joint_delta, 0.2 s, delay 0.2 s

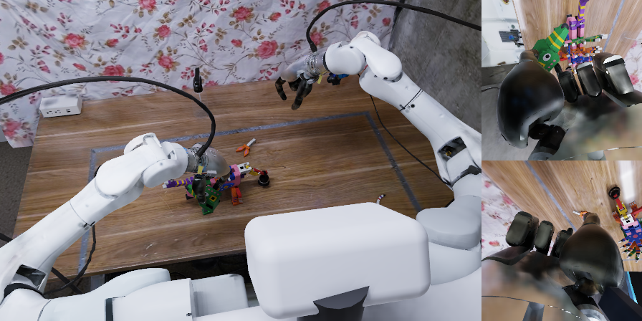R joints 3 -53 -47 -102 -19 -1 60, 624 -146 287, -10 12 -99, -95 -31 6, 37, tips 0 -148 240, 1 -194 241, 9 -149 145, 31 -152 139, 49 -153 126. L joints 31 70 22 -146 21 -4 -63, 373 119 242, -3 19 -98, 80 -59 -14, 39, tips -35 147 227, -34 198 225, -17 158 128, 3 162 122, 21 171 111. Camera -174 120 1060, 61 -9 -78, -15 -99 0

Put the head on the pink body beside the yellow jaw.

R500500500500500500500502t500500500i500501500 L439461564511525467487461t500500500i500500500r500500500
